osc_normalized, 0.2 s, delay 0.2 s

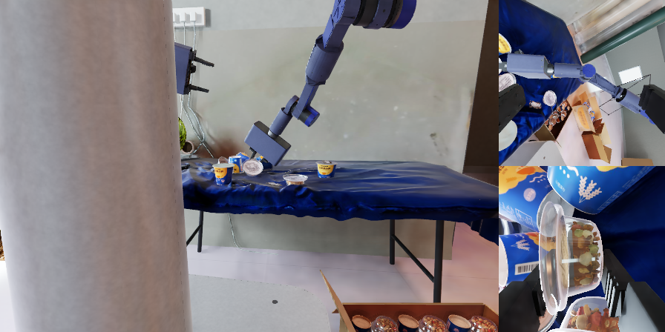R 588 -37 37, 39 50 -77, -13 -80 -59, 28. L 474 102 340, 24 -93 -27, -36 -34 87, 81. Camera -411 -202 217, 97 18 -18, 18 -98 0

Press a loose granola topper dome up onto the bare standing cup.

[-0.004, 0.007, 0.294, 0.001, 0.005, 0.000, 0.41, 0.000, 0.000, 0.000, 0.000, 0.000, 0.000, -0.99]
